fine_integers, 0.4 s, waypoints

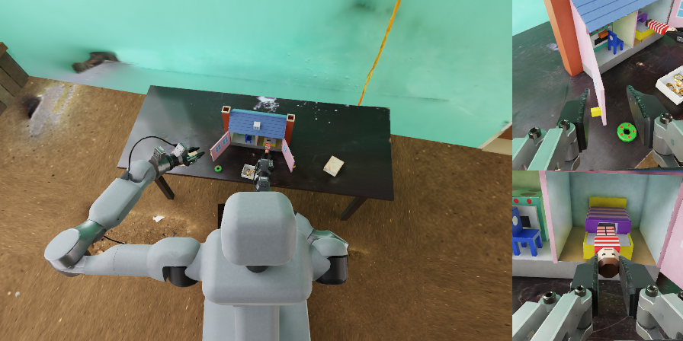R 592 -56 76, 97 -14 -19, -13 -99 4, 20. L 529 254 193, 62 -61 -50, -70 -71 0, 31. Camera -142 7 1274, 47 -1 -88, 0 -100 1
59197,-5553,7632,23333,-1176,19207,1964,52944,25431,19251,22540,-9242,13021,3143

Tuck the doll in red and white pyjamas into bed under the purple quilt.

60448,-5950,6812,23562,-1612,19125,732,52968,25491,19241,22545,-9240,13023,3178
